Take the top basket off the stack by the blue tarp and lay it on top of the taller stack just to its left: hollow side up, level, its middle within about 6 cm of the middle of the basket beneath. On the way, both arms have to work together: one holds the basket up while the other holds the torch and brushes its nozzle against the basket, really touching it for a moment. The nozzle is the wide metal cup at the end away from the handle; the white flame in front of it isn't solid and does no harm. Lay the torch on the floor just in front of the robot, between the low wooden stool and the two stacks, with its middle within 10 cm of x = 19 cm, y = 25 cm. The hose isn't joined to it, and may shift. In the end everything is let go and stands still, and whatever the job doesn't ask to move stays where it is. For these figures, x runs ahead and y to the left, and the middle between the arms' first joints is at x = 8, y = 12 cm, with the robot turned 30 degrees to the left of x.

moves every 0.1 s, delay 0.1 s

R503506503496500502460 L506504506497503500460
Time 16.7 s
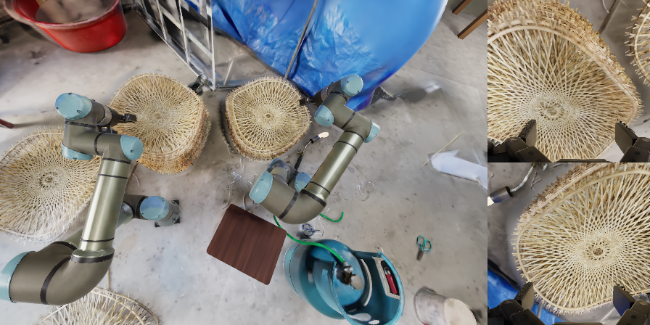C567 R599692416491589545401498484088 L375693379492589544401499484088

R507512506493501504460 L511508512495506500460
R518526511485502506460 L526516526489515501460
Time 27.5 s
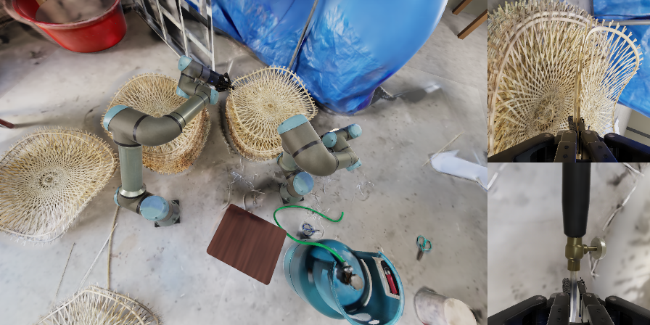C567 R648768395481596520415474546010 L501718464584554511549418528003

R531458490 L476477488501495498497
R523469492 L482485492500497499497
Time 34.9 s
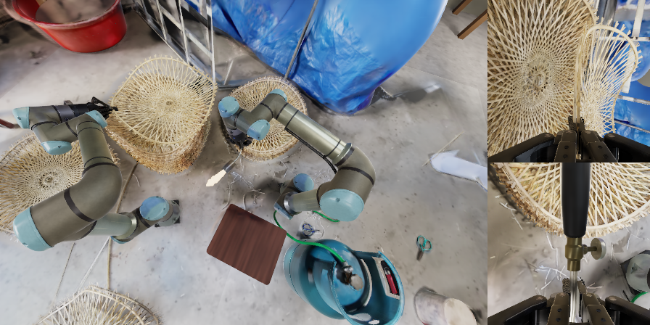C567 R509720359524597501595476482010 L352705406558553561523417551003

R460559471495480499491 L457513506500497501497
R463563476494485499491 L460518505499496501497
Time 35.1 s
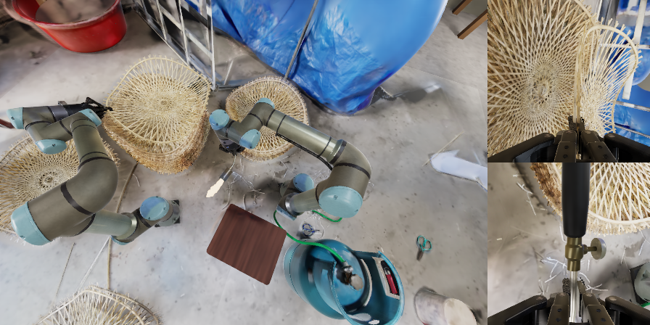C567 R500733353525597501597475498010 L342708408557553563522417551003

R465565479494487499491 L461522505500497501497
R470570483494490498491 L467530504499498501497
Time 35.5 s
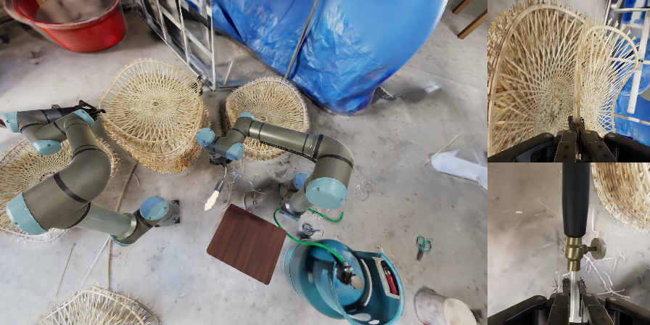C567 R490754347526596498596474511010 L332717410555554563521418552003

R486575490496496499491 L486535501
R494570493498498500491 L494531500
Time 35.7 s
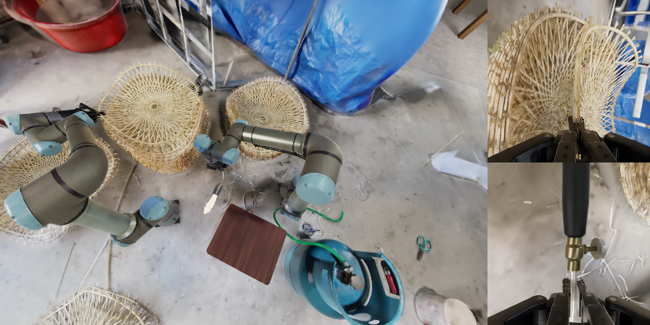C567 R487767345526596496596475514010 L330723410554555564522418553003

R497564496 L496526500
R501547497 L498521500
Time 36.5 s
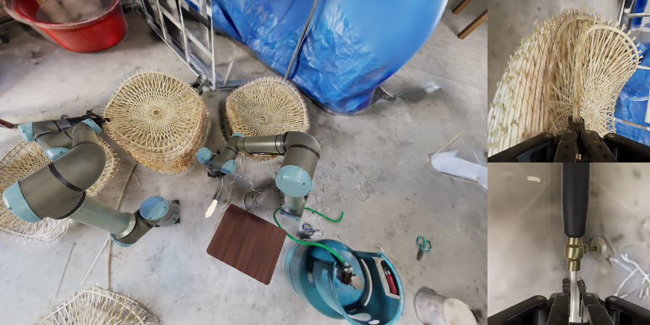C567 R486790344526596495596475515010 L328734410554555564522418553003

hold
hold
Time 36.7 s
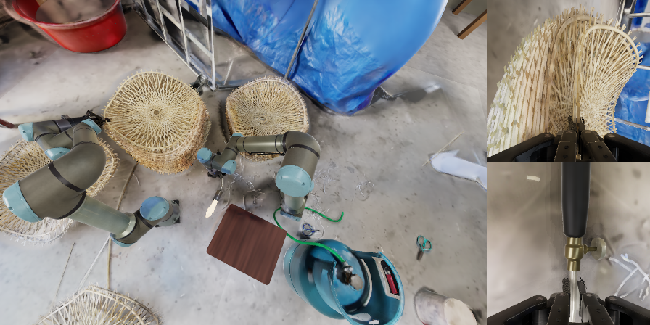C567 R486790344526596495596475515010 L328735410554555564522418553003

hold
L500501500
R501501500 L500502500
R501502500 L500503500
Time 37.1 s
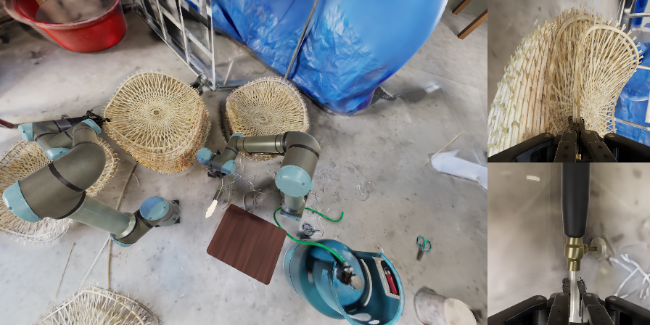C567 R486790344526596495596475515010 L328735410554555564522418553003

R501502500 L500503500
R500502500 L500503500
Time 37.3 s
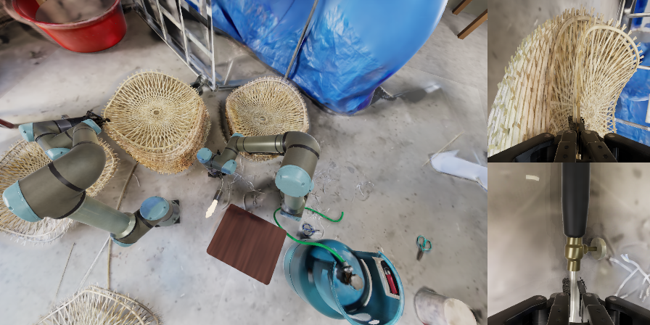C567 R486791344526596495596475515010 L328735410554555564522418553003

L500503500
R500502499 L500503499
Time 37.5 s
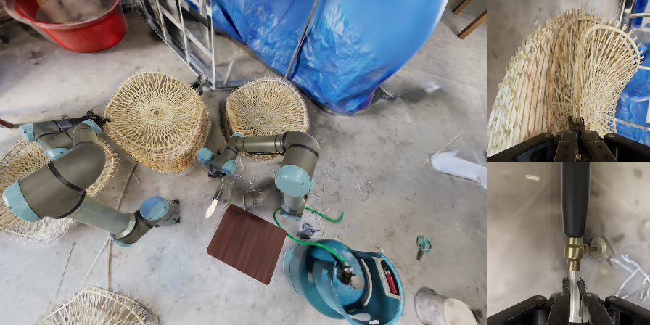C567 R486791344526596495596475515010 L328736410554555564522418553003

L500503499
R500502499 L500504499
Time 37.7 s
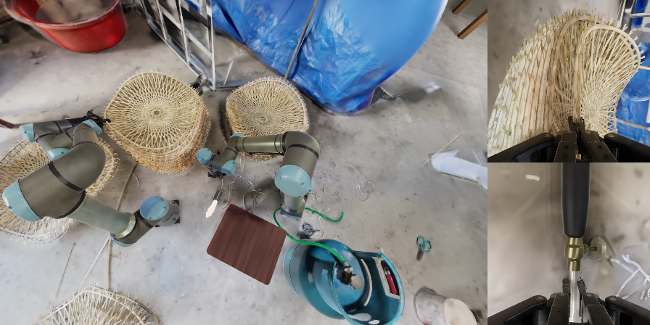C567 R486791344526596495596475515010 L328736410554555564522418553003

L500504500
R500502500 L501504500
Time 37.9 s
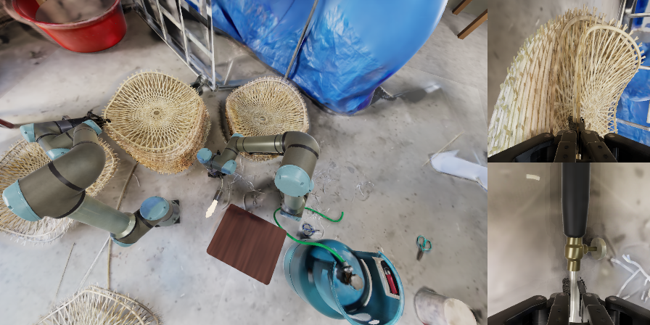C567 R486792344526596495596475515010 L328737410554555564522418553003

L501503500
R501502499 L501503500
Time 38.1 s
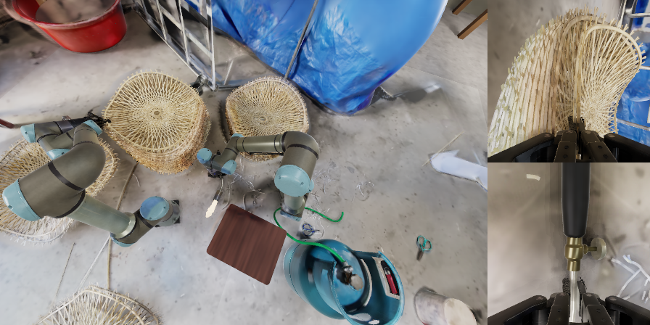C567 R486792344526596495596475515010 L328737410554555564522418553003

R501502499 L500503500
L500504500
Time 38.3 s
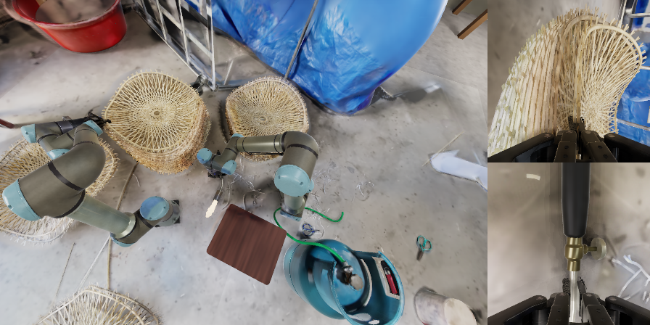C567 R487792344526596495596475515010 L328738410554555564522418553003

L500504500
L501504500
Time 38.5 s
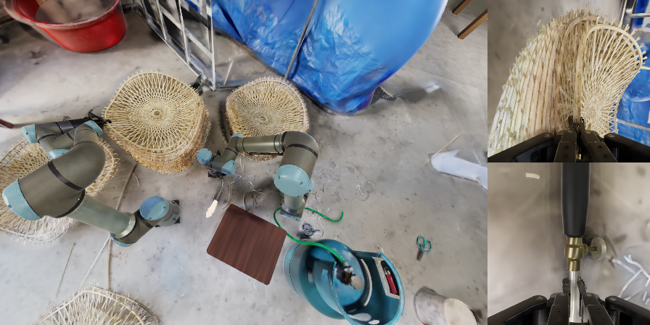C567 R486792344526596495596475515010 L328738410554555564522418553003

L501504500
R500500500 L500500500
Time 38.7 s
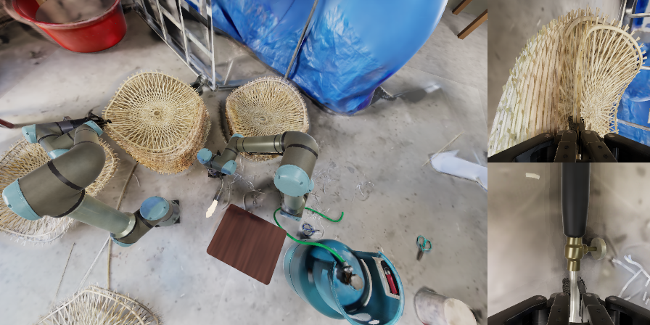C567 R486792344526596495596475515010 L328738410554555564522418552003

hold
hold
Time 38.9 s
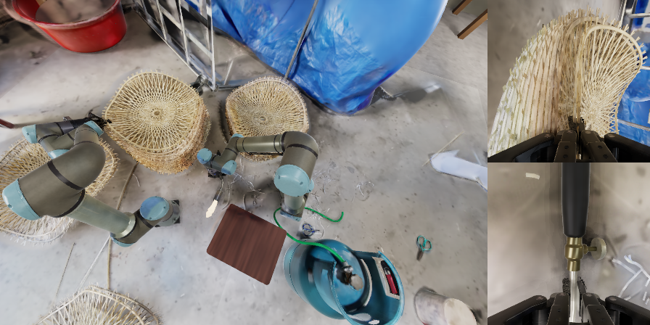C567 R486792344526596495596475515010 L328738410554555564522418553003

hold
hold
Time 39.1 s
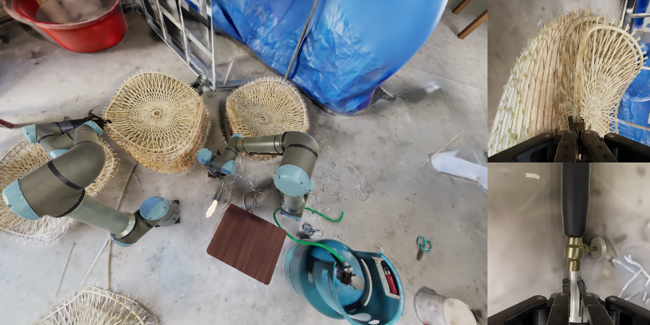C567 R486792344526596495596475515010 L328738410554555564522418553003

hold
R500500500500500500537 L499495500501500500515
R500500500500500500537 L498491500501500500515
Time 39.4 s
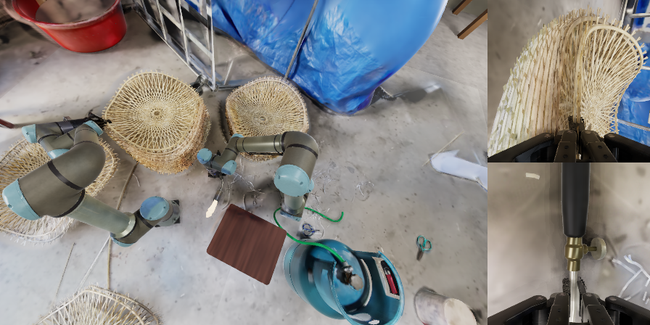C567 R486792344526596495596475515010 L328738410554555564522418553003

R500500500500500500537 L496488496501500500514
R500500500500500500526 L494488493
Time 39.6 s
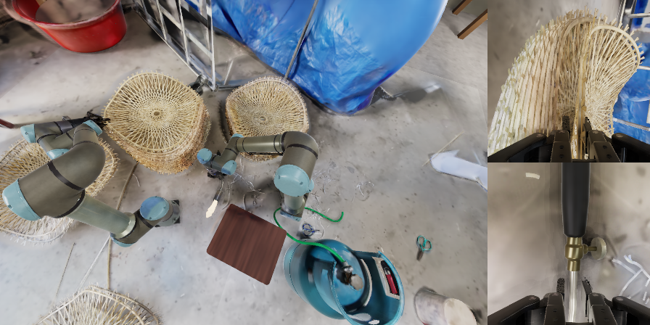C567 R486792344526596495596475515034 L328736410554555564522418552018

R500494500500500500512 L492489490
R500487500 L491490490
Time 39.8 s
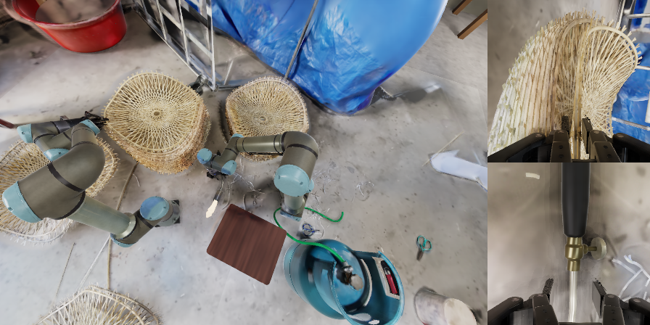C567 R487792344526596495596474515047 L326734408554555564522418552018

R499471500 L491489489
R499460501 L490487489
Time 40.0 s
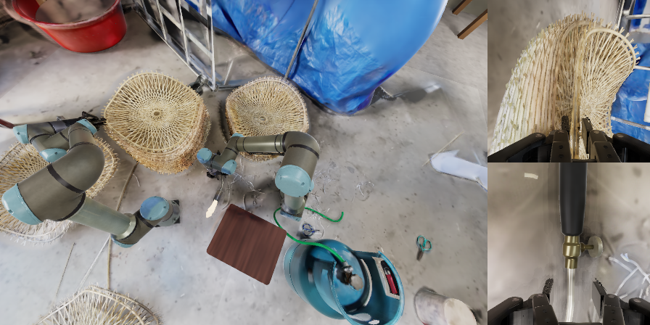C567 R487787344527596495595474515046 L324732406554555564522418552018

R499449501 L488479487
R499446501 L486473485
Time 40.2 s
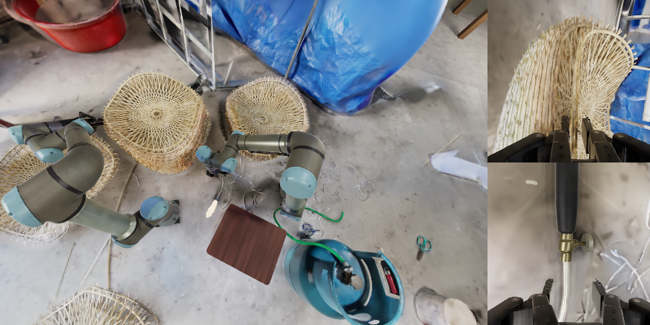C567 R487780344527596495595474515046 L323730404554555564522418552018

R498446501 L486469487
R499450501 L488470489
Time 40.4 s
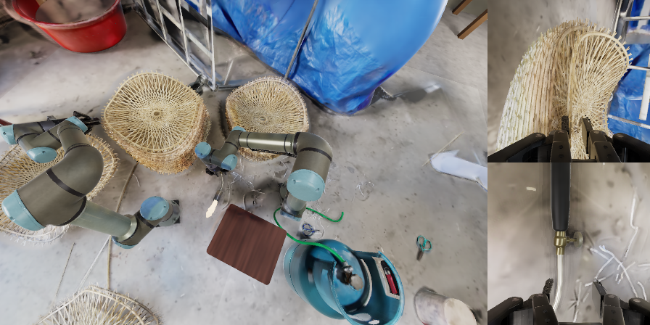C567 R487771344527596495595474515046 L320724402554555564522418552018

R499463501 L491477494
R499473501 L494483495
